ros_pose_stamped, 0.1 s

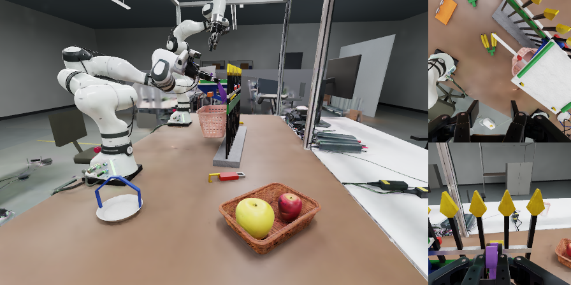R 416 -245 429, 93 -7 -37, -7 -100 1, 13. L 309 311 646, -15 -23 -96, 62 -78 9, 54. Camera 556 -1301 454, -14 94 -32, 99 14 0
right_pose: {position: {x: 0.4157, y: -0.2447, z: 0.4286}, orientation: {x: 0.828, y: -0.027, z: 0.560, w: 0.023}}
right_gripper: {position: 0.0128}
left_pose: {position: {x: 0.3090, y: 0.3111, z: 0.6456}, orientation: {x: 0.937, y: 0.320, z: -0.111, w: 0.084}}
left_gripper: {position: 0.0536}

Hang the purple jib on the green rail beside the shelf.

right_pose: {position: {x: 0.4228, y: -0.2427, z: 0.4220}, orientation: {x: 0.830, y: -0.026, z: 0.557, w: 0.015}}
right_gripper: {position: 0.0000}
left_pose: {position: {x: 0.3089, y: 0.3113, z: 0.6457}, orientation: {x: 0.937, y: 0.320, z: -0.110, w: 0.083}}
left_gripper: {position: 0.0537}
